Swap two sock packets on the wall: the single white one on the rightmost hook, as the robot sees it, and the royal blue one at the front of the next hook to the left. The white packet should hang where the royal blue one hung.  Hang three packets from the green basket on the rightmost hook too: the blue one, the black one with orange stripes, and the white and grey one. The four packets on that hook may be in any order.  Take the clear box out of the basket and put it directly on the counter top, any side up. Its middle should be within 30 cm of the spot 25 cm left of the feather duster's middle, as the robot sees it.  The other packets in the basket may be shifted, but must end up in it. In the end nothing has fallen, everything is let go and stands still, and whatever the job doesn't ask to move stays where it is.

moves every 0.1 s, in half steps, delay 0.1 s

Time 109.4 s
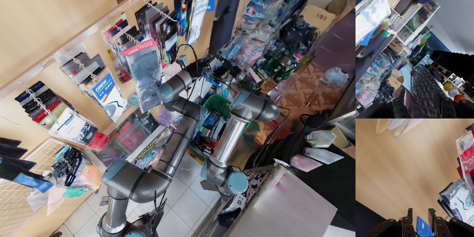C569 R572764463421463548478444420031 L543673393574505568552431449050

R550674378448502459500
R555682363443506459500
R557684348438508460500
R564696326432510459500
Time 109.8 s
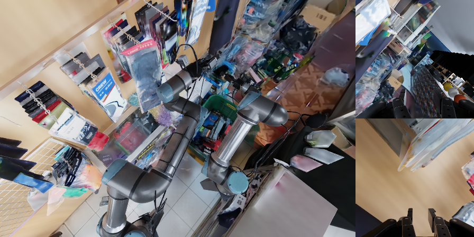C569 R579788447417491554466432436031 L543672393574505568552431449050

R551654358445510467500
R553652347444512466500
R553646340443514467500
R554646327438516467500
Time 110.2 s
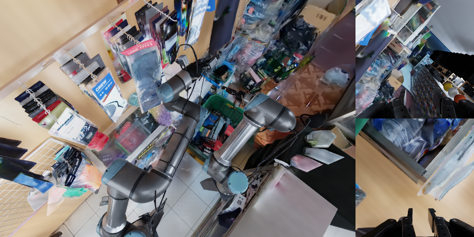C569 R585807430419515557454425453031 L543673393574505568552431449050

R552642318438518467500
R548628321439520470500
R542610334447518472500
R534588355453516476500
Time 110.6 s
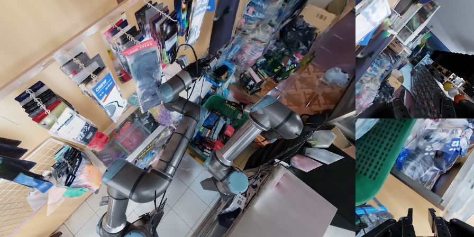C569 R592826407428543554439423479031 L543673393574505568552431449050

R528566381462514482500
R520546414473510486500
R513528444482508491500
R508514467491504495500
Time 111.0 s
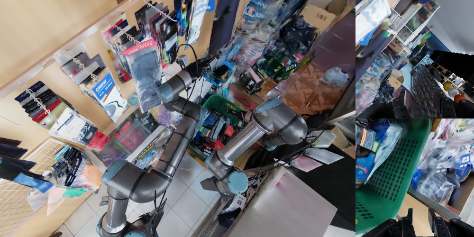C569 R595835392435557550432426496031 L543673393574505568552431449050

R503506483495502497500
R502502492
hold
hold
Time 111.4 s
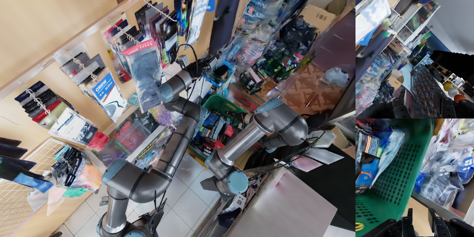C569 R596837389436560549431427499031 L543673393574505568552431449050

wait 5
R502510504498500499500
R508540517491498495500
R519584535479498488500
R530640555467498478500
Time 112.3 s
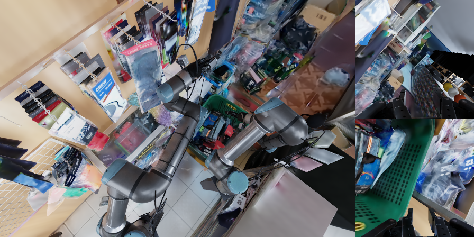C569 R597837389437560549431428499031 L543673393574505568552431449050

R540696580458500465500
R549744604451506454500
R539702587463506461500
R539726601462512454500
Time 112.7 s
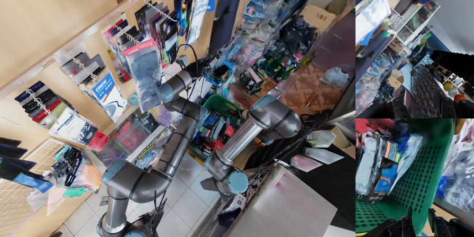C569 R601859398446575537422438510031 L543673393574505568552431449050

R535746612465520446500
R526698593473516456500
R520720606476524448500
R511728612481532442500
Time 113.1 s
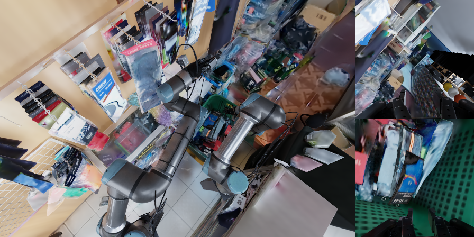C569 R606885411464589527412458523031 L543673393574505568552431449050

R504682589489526453500
R495690593494532447500
R485684587502536447500
R475680583509540447500
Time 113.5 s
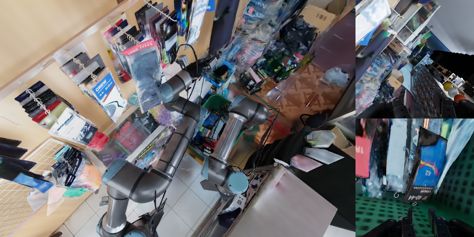C569 R608906422484596524409477534031 L543673393574505568552431449050

R468664572514540450500
R464636555517536457500
R468600537515528467500
R476564520511518478500
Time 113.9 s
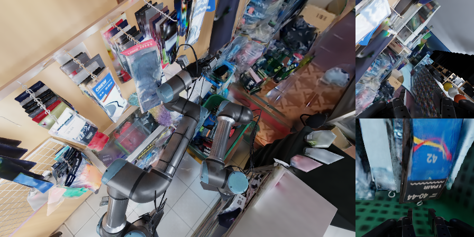C569 R605929432512595529413496550031 L543673393574505568552431449050

R485538510507512488500
R492522502503506495500
R494512499
R497508498
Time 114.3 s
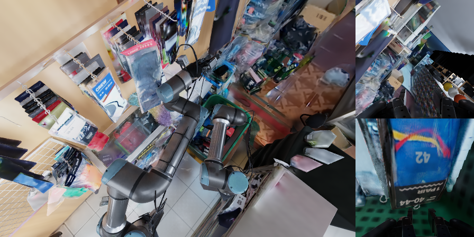C569 R603934435520593531416500555031 L543673393574505568552431449050

R497506498
R497506498
R497504498
hold
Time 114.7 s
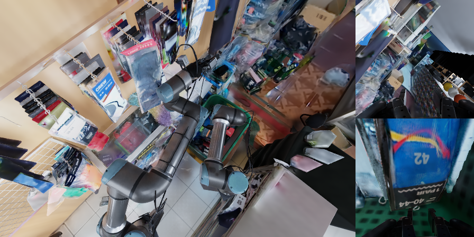C569 R602935434521593531417500555031 L543673393574505568552431449050

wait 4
R506510501
R510520503
R511524505
R511528502
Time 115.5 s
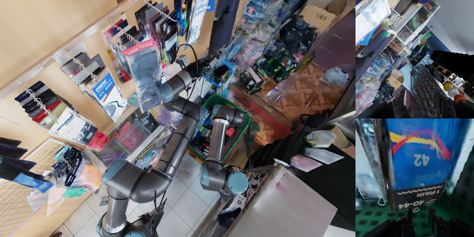C569 R602936434521593531417500555031 L543673393574505568552431449050

R508530498
R500524488
R492518479
R486510473
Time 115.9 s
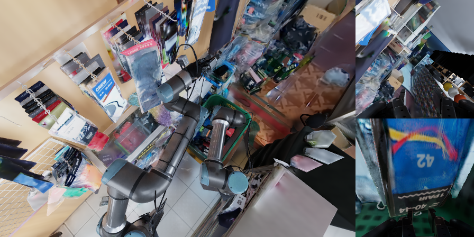C569 R603939434521593531417500555031 L543673393574505568552431449050

R480506467
R482504472
R482502472
R484500476
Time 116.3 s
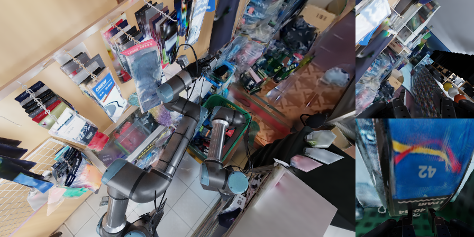C569 R601941431521593531417500555031 L543673393574505568552431449050

R486498480
R494492494499498495500
R503484507496496491500
R511478521494496487500
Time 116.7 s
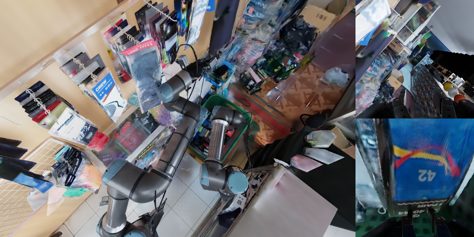C569 R600941428521593531417500555031 L543673393574505568552431449050

R517472529494496487500
R522468537495496485500
R522468537495496485500
R517474529496496488500
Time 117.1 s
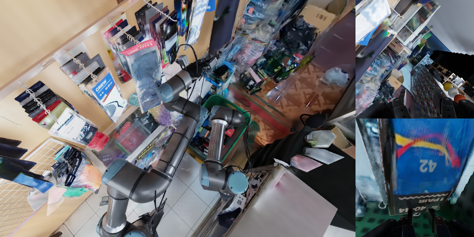C569 R601938430525592529416507554031 L543673393574505568552431449050

R511480521498496492500
R507486516
R504490509
R502492508
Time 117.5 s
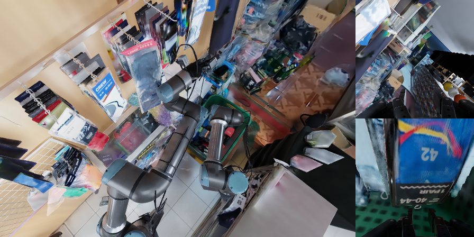C569 R603936433529592528415511552031 L543673393574505568552431449050

R503492507
R501494505
R501496505
R501498503
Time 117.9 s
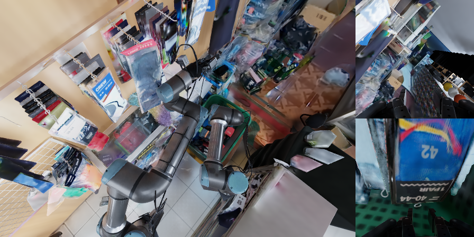C569 R603936433529592528415511552031 L543673393574505568552431449050

hold
hold
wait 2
R509524508
R527566521
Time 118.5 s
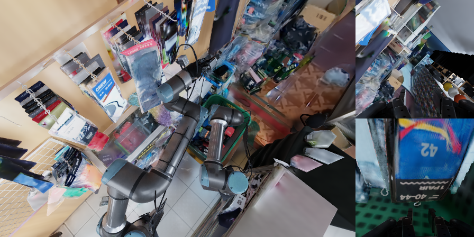C569 R603935434529591528415511552031 L543673393574505568552431449050

R535590523
R530584516
R523562509
R512538500
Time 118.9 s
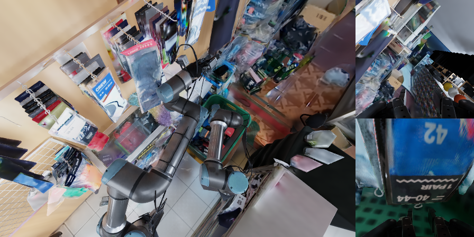C569 R606942437529591529415511552031 L543673393574505568552431449050

R507522497
R505512496
R504508498
R504506498
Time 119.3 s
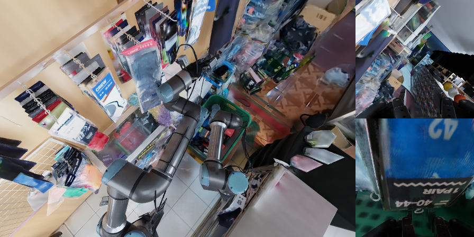C569 R607946437529591528415511552031 L543673393574505568552431449050

R502504497
R502504497
R502502497
R502502497
R502502497
R502502497
R504502498
R502502497
R502502497
R502502497
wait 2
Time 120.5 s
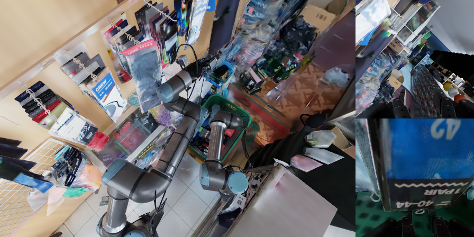C569 R607946437529591528415511552031 L543673393574505568552431449050

hold
hold
R500502500500500500468
R500502500500500500468
R500502500500500500468
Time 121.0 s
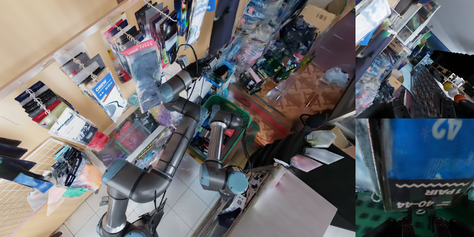C569 R608946437529591528415511552031 L543673393574505568552431449050

hold
R500502500500500500481
R500500500500500500482
R498500499500500500482
hold
R501494498
R508478495500502500490
R517454487502504501490
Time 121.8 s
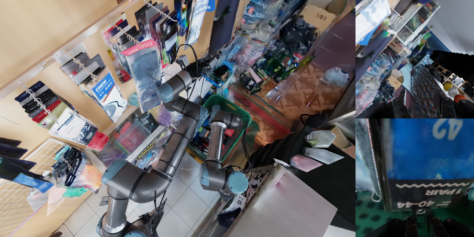C569 R608946437529592528415511552018 L543673393574505568552431449050

R528420482502508501490
R538386469503510502490
R541358455505512503490
R545332438506514501490
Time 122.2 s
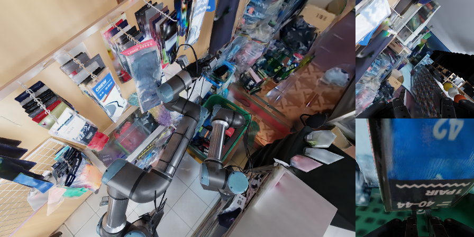C569 R610939434529592527417510554018 L543673393574505568552431449050

R544314419506516501490
R542302404506516501490
R536298391506516501490
R529300382506514501490
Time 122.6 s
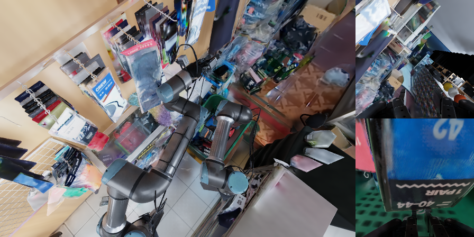C569 R616918425530591528420509559018 L543673393574505568552431449050

R520312381506514501490
R513330386506512501490
R506358401506510501490
R503394425503508502490
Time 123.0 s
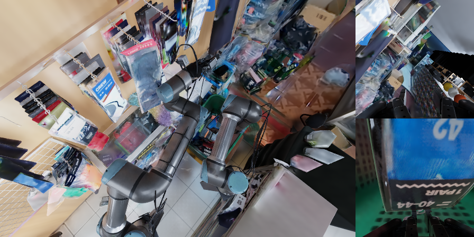C569 R618896411531591528423507564018 L543673393574505568552431449050

R501430452503506502490
R500458472
R501476487
R500486496
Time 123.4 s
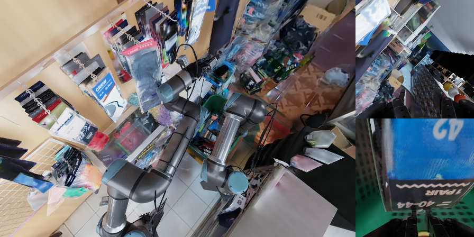C569 R619887404531591528425506566018 L543673393574505568552431449050

R500490500
R501492503
R501494503
R501496503
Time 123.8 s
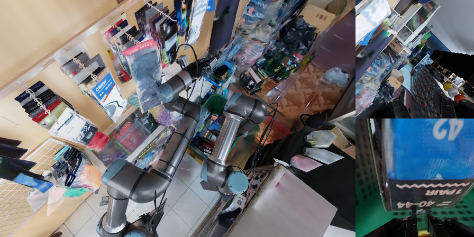C569 R619886403531591528425505566018 L543673393574505568552431449050

hold
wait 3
R499496509500498500490
R492478533502492504490
R483450571508482507490
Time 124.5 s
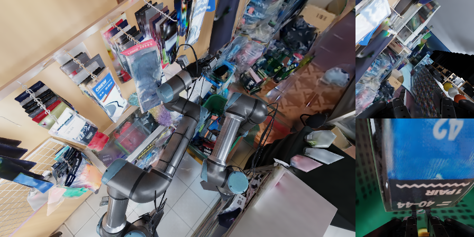C569 R619885403531591528425505566018 L543673393574505568552431449050

R468410614513470513490
R452362660521458520490
R435308697528446524490
R445336661524456519490
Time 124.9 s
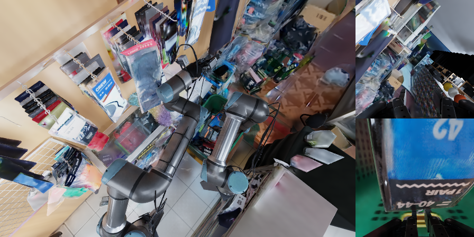C569 R616876416523590536419498558018 L543673393574505568552431449050

R429290675527448521490
R445340626521460515490
R425280644527448517490
R440326606522460513490
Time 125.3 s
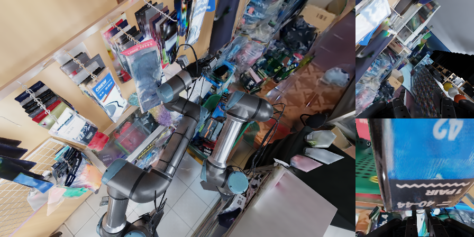C569 R608853436507587549409485540018 L543673393574505568552431449050

R414252626531448514490
R431302594526460511490
R405220606536446515490
R425278578529456510490
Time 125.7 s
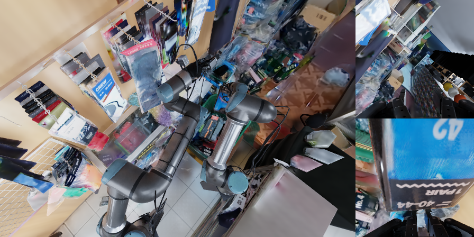C569 R601831449494582557405477522018 L543673393574505568552431449050

R395194581538442514490
R416260557530456509490
R387174548540442510490
R410246529533456508490
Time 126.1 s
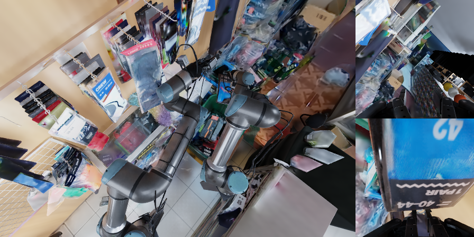C569 R589796460475572565405470496018 L543673393574505568552431449050

R431308517525468506490
R406240501534458506490
R425296497527466505490
R389194475541450506490
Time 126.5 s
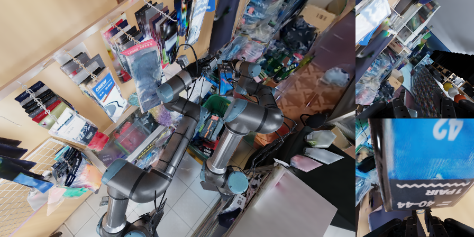C569 R579767463461562569408469476018 L543673393574505568552431449050

R410256476534460506490
R382180445545450506490
R408252451535462505490
R384192418544452505490
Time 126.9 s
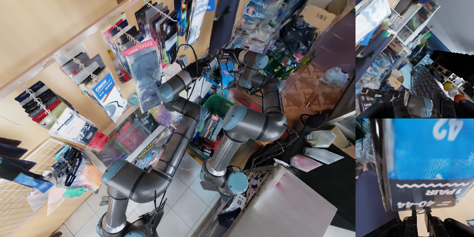C569 R567734460447550569415472455018 L543673393574505568552431449050

R410266432533464504490
R391216399542456504490
R417286417533468504490
R402250387539462505490
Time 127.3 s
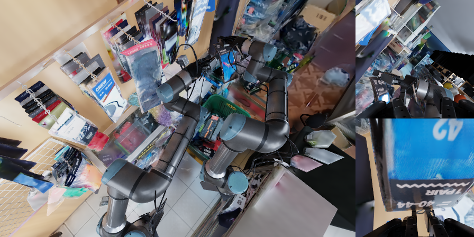C569 R555702451435538566425480437018 L543673393574505568552431449050

R426312410528472503490
R414290387533468504490
R413288377535468505490
R430332399528474503490
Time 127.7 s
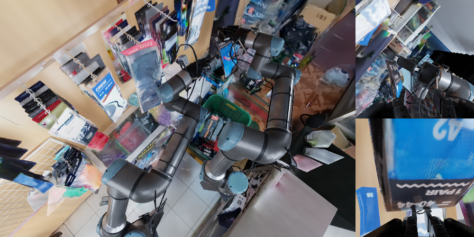C569 R545676439426528561435488425018 L543673393574505568552431449050

R435348402526476504490
R451386423520482502490
R467422447513488501490
R479452466509492501490
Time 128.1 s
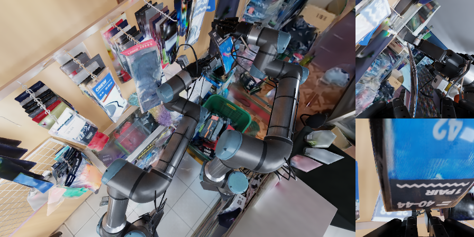C569 R538657427419520556443496418018 L543673393574505568552431449050

R488474481504496500490
R494488491
R496494495
R497498498
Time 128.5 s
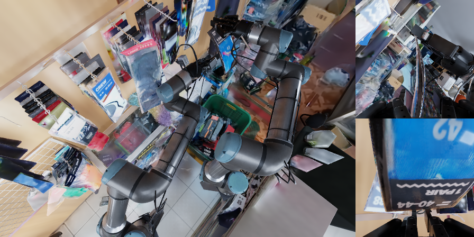C569 R536652424418518554444498417018 L543673393574505568552431449050

hold
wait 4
L514498511498500499500
L544496536495498497500
L572494555490498494500
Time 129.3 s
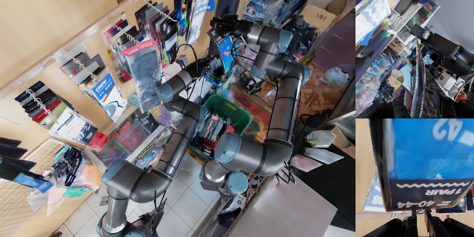C569 R535652424418518554445498417018 L543672394574505568552431449050

L579496559490498494500
L564498546491498495500
L542500530495498497500
L525502517
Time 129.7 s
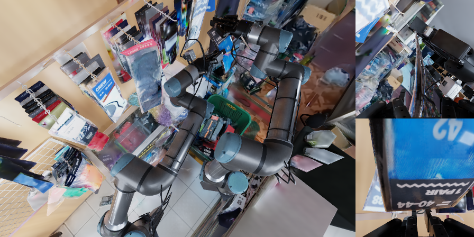C569 R535652424418518554445498417018 L551671400573506568551428452050

L514502508
L507502504
L503502502
hold
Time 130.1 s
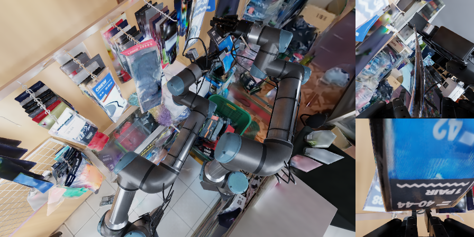C569 R535652424418518554445498417018 L553671401573506568550428453050

hold
hold
L500500500498500499460
L498500499498500499460
